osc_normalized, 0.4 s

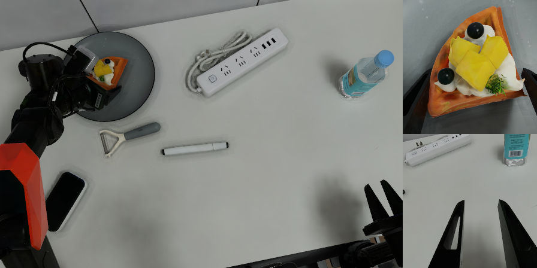R 149 -316 131, 96 10 -24, 5 -97 -22, 30. L 511 189 24, 52 -52 -68, -71 -71 0, 86. Camera 165 19 836, 21 -4 -98, -19 -98 0

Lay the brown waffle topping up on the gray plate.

[0.243, 0.169, 0.130, 0.188, 0.211, 0.089, 0.61, 0.003, 0.028, 0.200, -0.036, 0.030, 0.043, -0.85]
